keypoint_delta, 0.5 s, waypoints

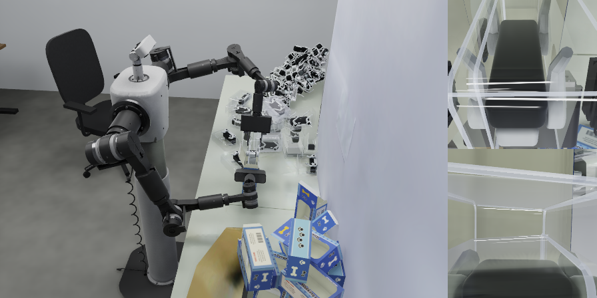R 135 1202 1569, 9 38 92, -99 0 10, 69. L 149 1072 1615, -6 94 -34, 99 3 -12, 53. Camera 1329, 0 56 83, 100 0 0

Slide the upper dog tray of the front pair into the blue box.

R500500500496500501505500500 L497505501463499504541501494
